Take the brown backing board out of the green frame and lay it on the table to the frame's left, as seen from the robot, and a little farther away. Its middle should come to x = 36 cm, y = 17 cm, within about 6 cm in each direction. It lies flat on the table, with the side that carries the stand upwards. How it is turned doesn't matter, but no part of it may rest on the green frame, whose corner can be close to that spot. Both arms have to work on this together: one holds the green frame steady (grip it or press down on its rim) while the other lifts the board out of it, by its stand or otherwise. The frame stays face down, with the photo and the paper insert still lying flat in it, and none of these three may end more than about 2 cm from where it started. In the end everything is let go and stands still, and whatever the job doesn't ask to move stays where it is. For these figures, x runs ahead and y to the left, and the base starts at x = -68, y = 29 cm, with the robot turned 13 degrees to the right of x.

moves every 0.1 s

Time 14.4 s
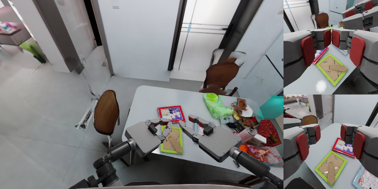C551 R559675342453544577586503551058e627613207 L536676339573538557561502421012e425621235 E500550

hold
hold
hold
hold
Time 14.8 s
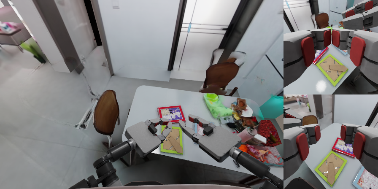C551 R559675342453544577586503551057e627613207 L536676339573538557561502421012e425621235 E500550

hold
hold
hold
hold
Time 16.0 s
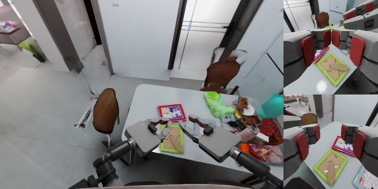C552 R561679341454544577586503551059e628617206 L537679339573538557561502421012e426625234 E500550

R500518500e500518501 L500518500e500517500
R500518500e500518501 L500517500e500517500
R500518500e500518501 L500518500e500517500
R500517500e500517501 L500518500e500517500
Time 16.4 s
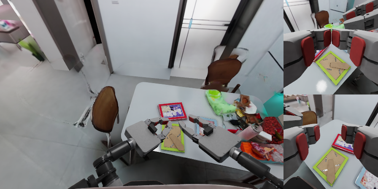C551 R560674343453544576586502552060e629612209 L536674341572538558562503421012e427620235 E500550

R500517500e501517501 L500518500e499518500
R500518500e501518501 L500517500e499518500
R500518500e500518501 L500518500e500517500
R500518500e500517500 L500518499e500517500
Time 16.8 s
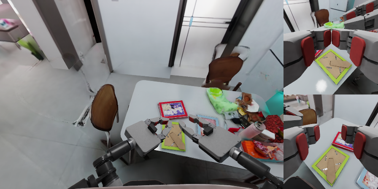C551 R563677344454544577586503550060e630616209 L539677342573538557561502420012e428623237 E500550

R500518500e500517500 L500518499e500517500
R500517501e501517500 L500518500e500517500
R500517501e501517501 L500517500e500518500
R500517500e500517500 L500517500e500518500
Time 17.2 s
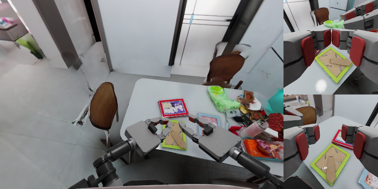C551 R557673339453544576585502552060e625612205 L533674337572538558562502421012e423619230 E500550

R501517500e500517500 L500518500e500517500
R500518500e500517500 L500518500e500517500
R500518500e500518500 L500518500e499518500
R500517500e501517500 L500518500e499518500
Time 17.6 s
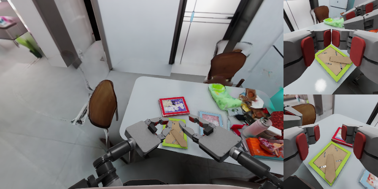C552 R562675341452544576585502552060e631614208 L538675339572538558562502422012e429621232 E500550

R500517500e501517500 L500518499e500517500
R500518500e500517500 L500518499e500517500
R500518500e501517500 L500518500e500517500
R500517500e501517500 L500518500e500518500
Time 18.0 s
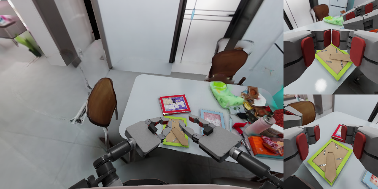C551 R559678341453544577586502551060e626616207 L535678339573538557561503421012e424624233 E500550

R501517500e501517500 L500517500e500518500
R500517500e500517500 L500517500e500517500
R500518500e500517500 L500518500e500517500
R500518500e500518500 L500518500e500518500
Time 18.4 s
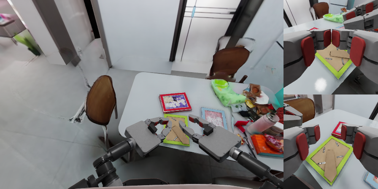C551 R559676340454544577586502551060e626615206 L535677339573538557561503421012e423622234 E500550

R500518500e501518500 L500518500e499518500
R500517500e501517501 L500518499e499517500
R500517500e501517501 L500517500e500517500
R500517500e500517501 L500518500e500517500
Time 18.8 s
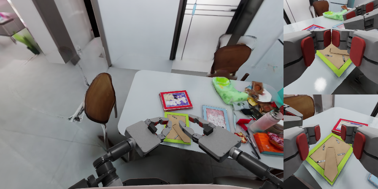C551 R560676342453544577586503551059e628615208 L536676340573538557561502421012e426622234 E500550

R501518500e500517500 L500518500e500517500
R500518501e500518500 L500518500e500517500
R500517500e500518500 L500517500e500518500
R500517500e501517500 L500518499e499518500
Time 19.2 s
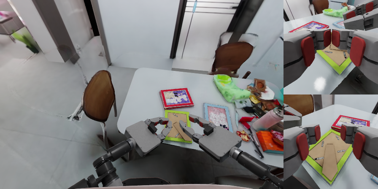C551 R561675345452544576585502552058e631613212 L537675343572538558563502422012e428621235 E500550

R500517500e500517501 L500518499e500517500
R500518500e500517500 L500518500e500517500
R500518500e500518501 L500518500e500518500
R500517500e501518500 L500518500e500518500
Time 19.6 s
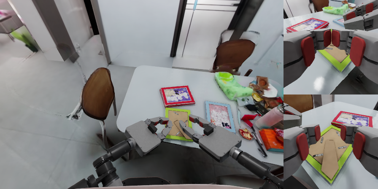C552 R561677341453544577586502551057e629615206 L537677339572538558562502421012e427623232 E500550

R500517500e501517501 L500517500e500517500
R500518500e500517500 L500517500e500517500
R500518500e500517500 L500518500e500517500
R500518500e501517500 L500518500e500517500
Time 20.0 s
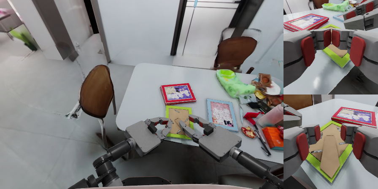C551 R562677339453544577586502551057e630615205 L538677337572538558561503421012e428622231 E500550

R500517500e501517501 L500518500e499518500
R500511500e501511500 L500512499e499512500
R500506500e500505500 L500506500e500505500
R500503500e500503500 L500503500e500503500
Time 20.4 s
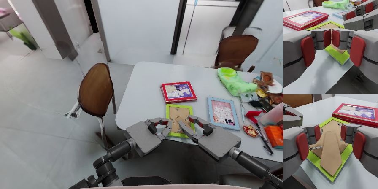C552 R560676340453544576586502551057e628614206 L536677337573538557561502421012e426622232 E500550

R501503500e501504500 L500503500e500504499
R501502501e502504500 L500502500e500505499
R500502501e503505500 L500503500e499506499
R499503500e501504500 L501503499e500505500
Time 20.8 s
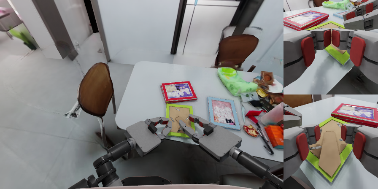C551 R559676343452544576585502552057e628614210 L535676341572538558562502422012e426622234 E500550

R500503500e500504499 L500503500e500504499
R501503500e502504500 L500503500e500505499
R500503500e502505500 L500503500e499506499
R500503500e500504500 L500503500e500505499
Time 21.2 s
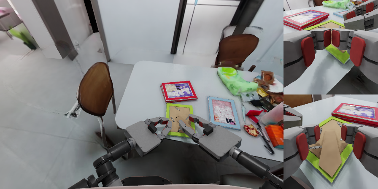C551 R559675343452543576585502552059e628614210 L535676341572538558562502422012e426622234 E500550

R500502500e500503500 L500503500e500504499
R500503500e501504500 L500503499e500505499
R500503500e502505500 L500503500e499506499
R500503500e500504500 L500504500e500504500
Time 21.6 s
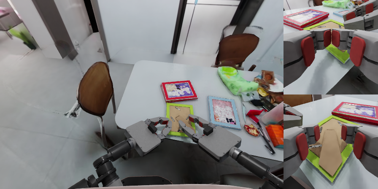C551 R559676343452544576585502552059e628614210 L535676341572538558562502422012e426622234 E500550

R500503500e500503500 L500503500e500504499
R500503500e501504500 L500503499e500505499
Re502504500 L500502500e499505499
Re501502500 Le500502500
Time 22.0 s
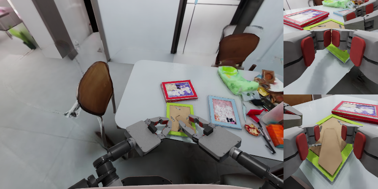C551 R560677341453544577586502551059e628616207 L536677340572538558562502421012e425623233 E500550

Re500501500 Le500500499
Re500500500 Le500501499
Re500500500 Le499501500
hold
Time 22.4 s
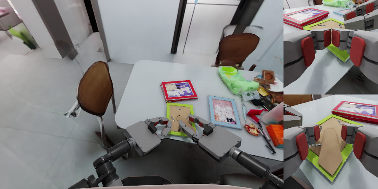C551 R560677341453544577586502551060e628616207 L536678339572538558562502421012e425623233 E500550

hold
hold
hold
hold
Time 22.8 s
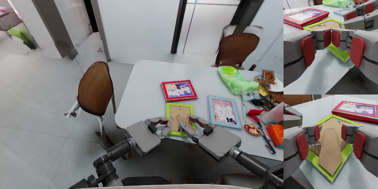C551 R560677341453544577586502551060e628616207 L536677339572538558562502421012e425623233 E500550

hold
hold
hold
hold
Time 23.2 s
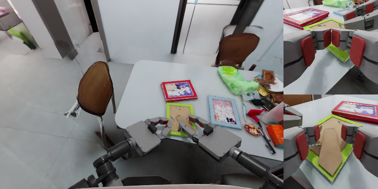C551 R560677341453544577586502551060e628616207 L536677339572538558562502421012e425623233 E500550

hold
hold
hold
hold
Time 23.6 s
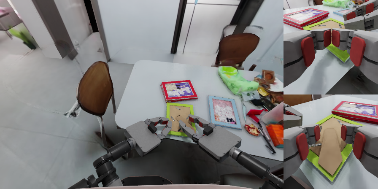C551 R560677341453544577586502551059e628616207 L536677339572538558562502421012e425623233 E500550

hold
hold
hold
hold
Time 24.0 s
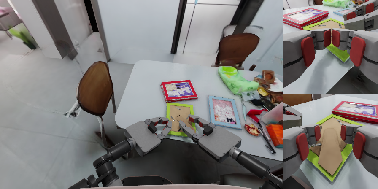C551 R560677341453544577586502551059e628616207 L536677339572538558562502421012e425623233 E500550

hold
hold
hold
hold
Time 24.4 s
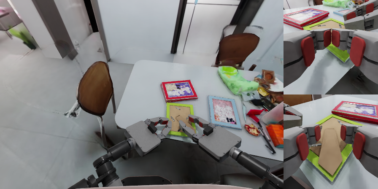C551 R560677341453544577586502551057e628616207 L536677339572538558562502421012e425623233 E500550

hold
hold
hold
hold
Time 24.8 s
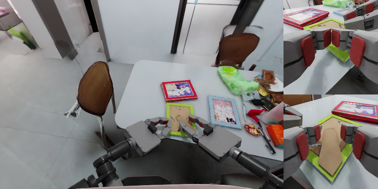C551 R560677341453544577586502551057e628616207 L536677339572538558562502421012e425623233 E500550

hold
hold
hold
hold
